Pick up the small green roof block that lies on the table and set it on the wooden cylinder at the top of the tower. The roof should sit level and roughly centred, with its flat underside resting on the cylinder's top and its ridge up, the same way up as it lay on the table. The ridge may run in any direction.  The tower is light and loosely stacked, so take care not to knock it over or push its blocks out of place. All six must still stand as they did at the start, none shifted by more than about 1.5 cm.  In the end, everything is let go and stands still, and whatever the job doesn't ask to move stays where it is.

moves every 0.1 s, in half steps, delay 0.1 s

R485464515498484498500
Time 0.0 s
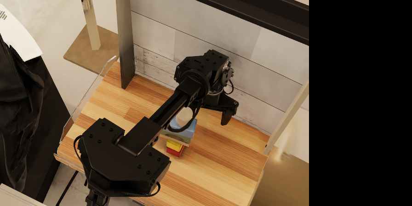C565 R525698335502599489403505524052

R475430526500470492500
R459422531500462490500
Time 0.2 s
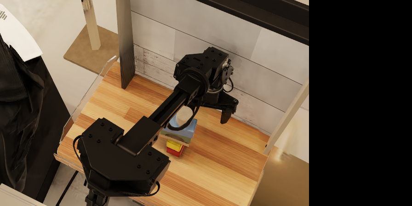C565 R524695336502599489402505520052

R447422531498458487500
R442432523498458487500
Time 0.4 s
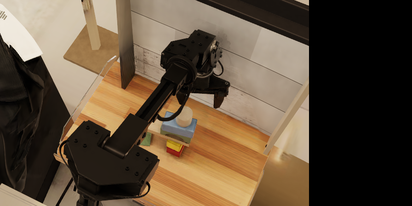C565 R520688339506599490401507507052

R437442520498458489500
R433456509496460489500
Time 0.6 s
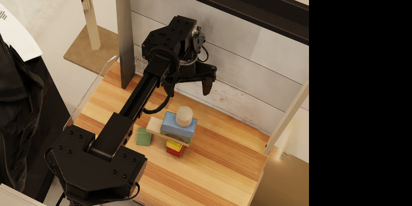C565 R514682341510599490401510493052

R431468501496460489500
R454480497496474491500
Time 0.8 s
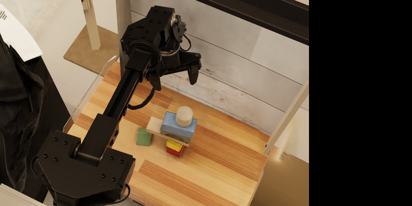C565 R507677343515599492403513481052

R455492491494474491500
R444500485492466490500
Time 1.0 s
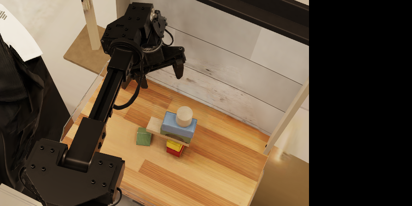C565 R502676343518598492405515472052

R436510482492460490500
R438518484492458488500
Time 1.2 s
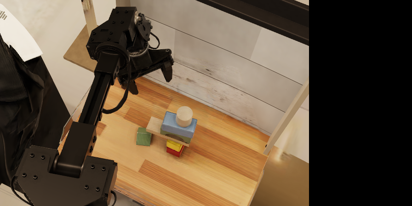C565 R497677341521597490409516462052

R454532483490460488500
R463542481490460490500
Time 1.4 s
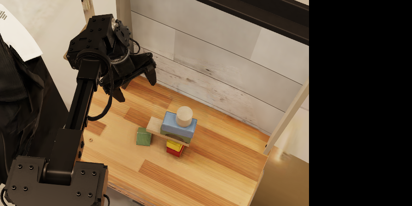C565 R491679339525596490415517450052

R477552481488460489500
R489554484488460488500
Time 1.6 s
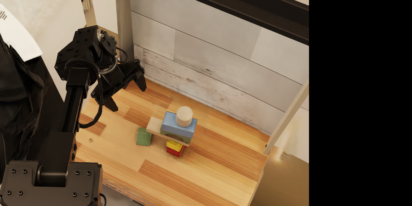C565 R488684337529595491423518439052

R495554485488462488500
R501556486486464489500
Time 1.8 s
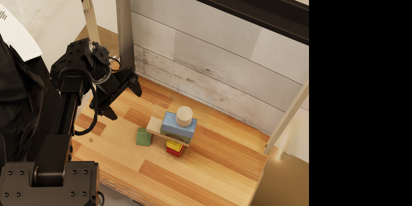C565 R487688336534594493432519429052

R504554489483464491500
R508554489482464488500
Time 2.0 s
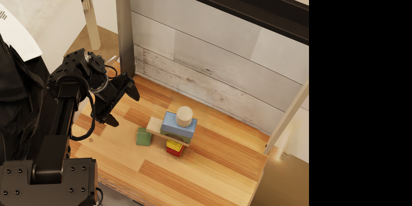C565 R487693335538592494442518421052

R512552490482464488500
R512548492482464488500
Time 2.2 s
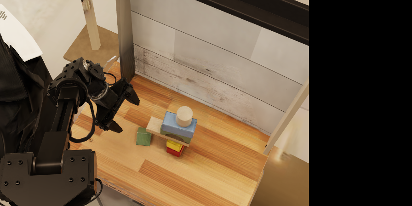C565 R487698335542591494452516414052

R510532492485478491500
R508526491487480493500
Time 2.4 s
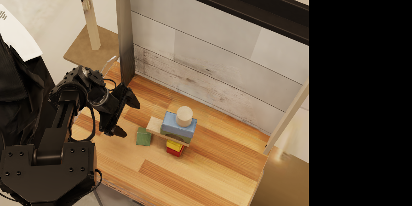C565 R488702334545589494461513409052

R509526496487476493500
R512528492487478493500
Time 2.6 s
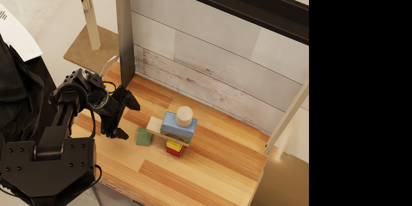C565 R489704334547588494467511406052

R507520493491484494500
R505516493491486494500
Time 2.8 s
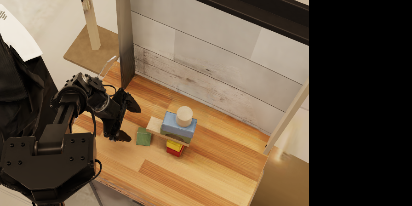C565 R489706334549587494473509404052

R505516495489484494500
R507520493489482496500
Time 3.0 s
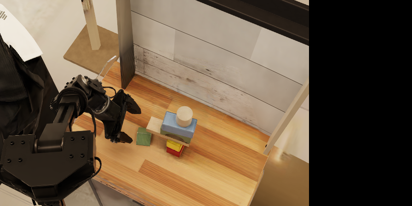C565 R490707334551586494476507403052

R507520493489482496500
R507516493489484494500
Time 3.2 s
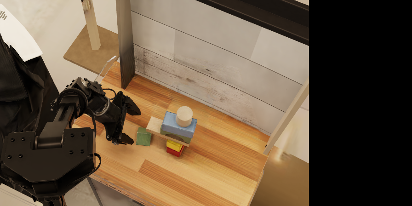C565 R490709333552585494481504402052

R505512495493488497500
R503508496496492497500
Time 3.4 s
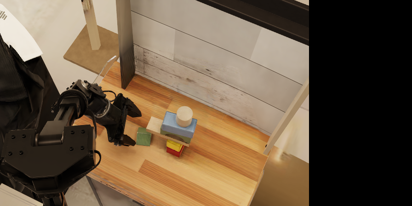C565 R491710333553584494485502401052

R503504496
R503504496
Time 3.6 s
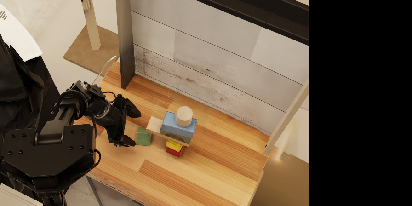C565 R491710333553584494486502401052

R503504496
R503504496
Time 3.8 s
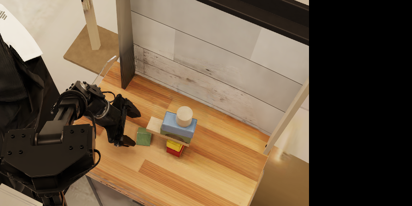C565 R490710333554584494486502401052

R503502496
hold
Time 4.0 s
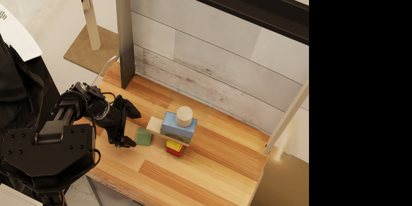C565 R491710333554584494487501401052

hold
hold
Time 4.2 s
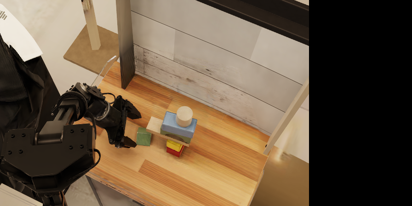C565 R491710333554584494488501401052

R523520498
R541540500
R536540495
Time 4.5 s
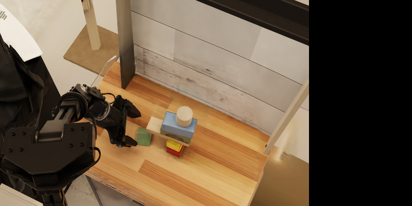C565 R492713334555584497492502400052

R531530490498508502500
R517514495
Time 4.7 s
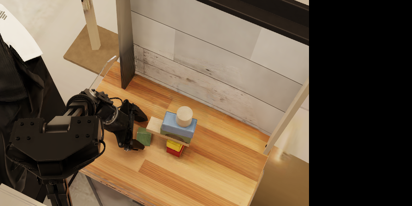C565 R495717333555584496492501400052

R509504496
R506500499500504500495
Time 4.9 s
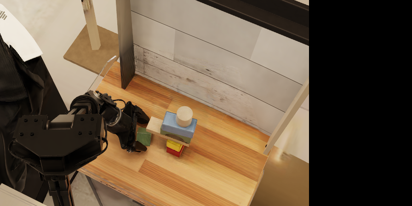C565 R496718333554584495491500400052

R507500497500504500495
R506500499500504498495
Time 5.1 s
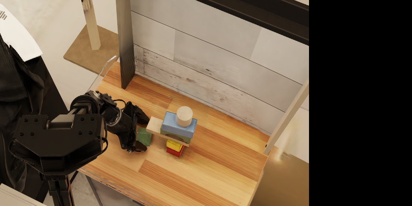C565 R496718333554584495491500400049

R506498499500504500495
R504498501500502500495
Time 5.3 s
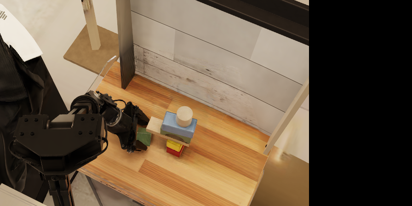C565 R496718333554584495490500400046

R502500500500502500495
R502500500500500500495
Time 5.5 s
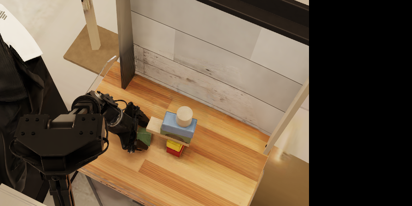C565 R496718333554584495490500401042

R500500500500500500495
R500500500500500500495
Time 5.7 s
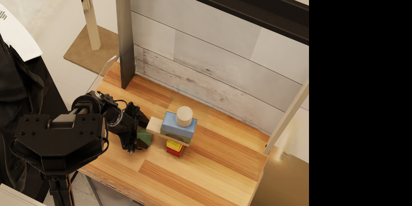C565 R496718333554584495490500401039

R500500500500500500495
R500500498500500500495
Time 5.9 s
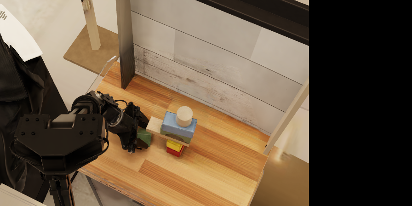C565 R496718333554584495490500401038

R500500500500500500495
R487500506500500500509
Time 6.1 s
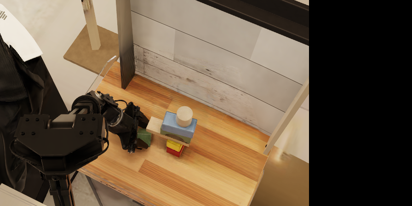C565 R496718333554584495490500401038

R474498507
R457500512
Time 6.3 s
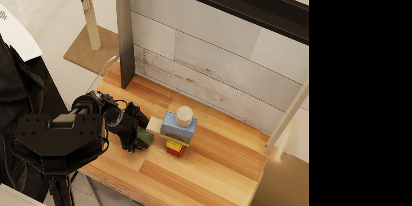C565 R496718333554584494489500401038

R444502518
R457502514
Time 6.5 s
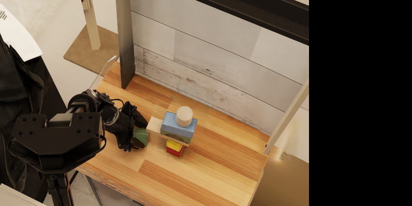C565 R493718333554584493488500401038

R459502512
R459500512
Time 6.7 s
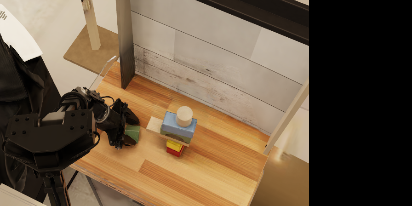C565 R490718335554584494489500401038

R459500512
R466502510
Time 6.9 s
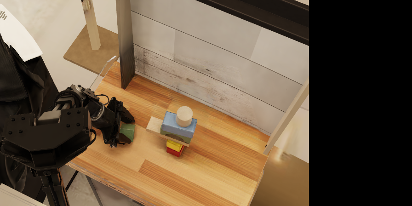C565 R487718336554584494489500401038

R470500508
R475502505
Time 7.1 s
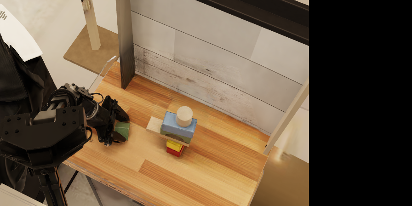C565 R484718337554584494490500401038

R475502505
R476500506
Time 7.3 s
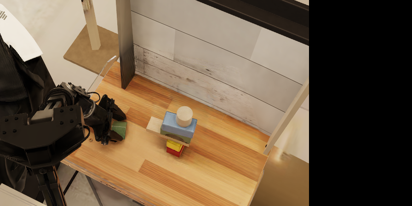C565 R483718337554584494490500401038

R475500503
R477502504
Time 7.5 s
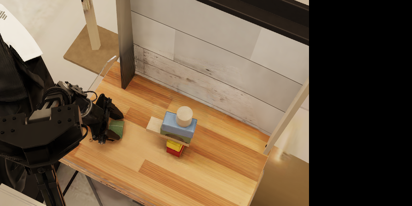C565 R481718338554584494490500401038

R480500506
R485500503
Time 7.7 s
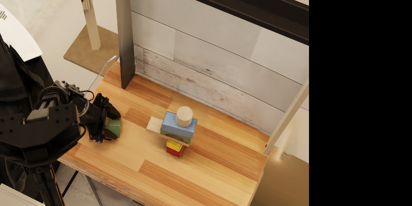C565 R480718338554584494490500401038

R490500500
R492500498
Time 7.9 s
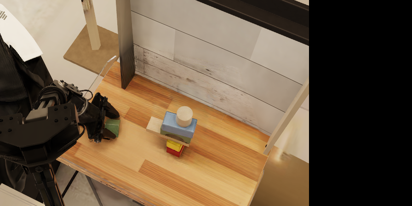C565 R479718338554584494490500401038

R492500500
R492502498
R492500500
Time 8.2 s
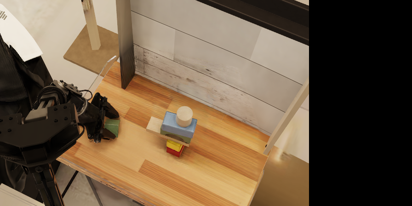C565 R479718338554584494490500401038

R496500501
hold
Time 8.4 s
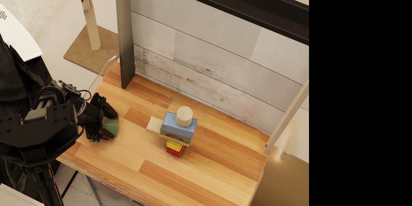C565 R478718338554584494490500401038

hold
hold
R500500500500500500514
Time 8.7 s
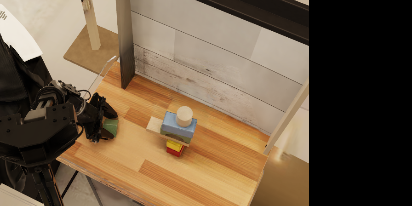C565 R478718338554584494490500400038

R498500500502500500514
R500500500500500500508
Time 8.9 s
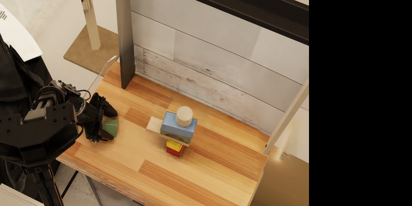C565 R478718338554584494490500401047

hold
hold
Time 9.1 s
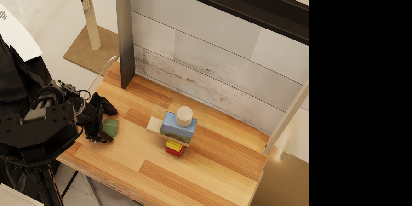C565 R478718338554584494490500401051

hold
R500484498503500517500
R500468498504500533500
R502462502507502538500
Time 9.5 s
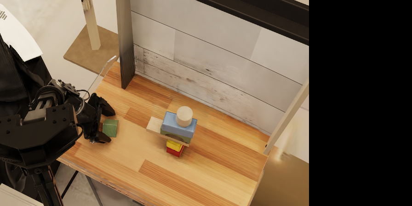C565 R476717338548587494492498400051

R516464501509506538500
R516472499509506538500
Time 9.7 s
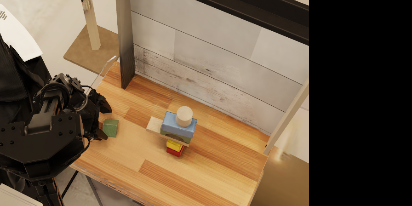C565 R475714338535594495493498400051

R516478499507506538500
R516486499507506538500
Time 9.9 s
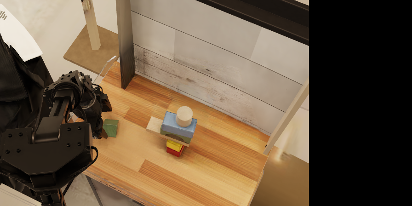C565 R475712338520598496493498400051

R518492499507508538500
R516492499508552520500
